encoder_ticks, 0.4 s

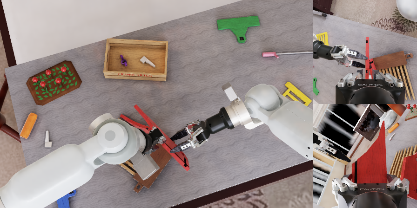R joints 23 30 -79 83 95 -32 -64, 430 -96 259, -15 95 -27, 56 -15 -81, 89. L joints -49 -59 63 -105 -15 6 68, 426 -64 327, 11 -38 -92, -37 84 -39, 25. Camera 164 15 1458, 32 -8 -95, -25 -97 0
2309,2394,1151,2998,3133,1684,1315,89,1493,1372,2763,855,1873,2121,2819,25

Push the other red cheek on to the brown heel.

2309,2394,1151,2998,3133,1684,1315,48,1516,1356,2783,863,1895,2123,2791,25
